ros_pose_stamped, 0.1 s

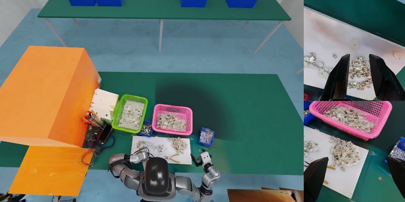R 177 -274 214, 74 32 -59, 40 -92 0, 82. L 131 90 61, -4 -1 -100, -35 94 0, 27. Camera 74 36 1164, 46 2 -89, 5 -100 0
right_pose: {position: {x: 0.1766, y: -0.2744, z: 0.2143}, orientation: {x: -0.873, y: -0.184, z: -0.442, w: 0.091}}
right_gripper: {position: 0.0818}
left_pose: {position: {x: 0.1311, y: 0.0898, z: 0.0610}, orientation: {x: 0.178, y: -0.984, z: 0.002, w: 0.019}}
left_gripper: {position: 0.0265}

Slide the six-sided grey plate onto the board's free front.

left_pose: {position: {x: 0.1354, y: 0.0868, z: 0.0579}, orientation: {x: 0.179, y: -0.984, z: 0.004, w: 0.009}}
left_gripper: {position: 0.0253}
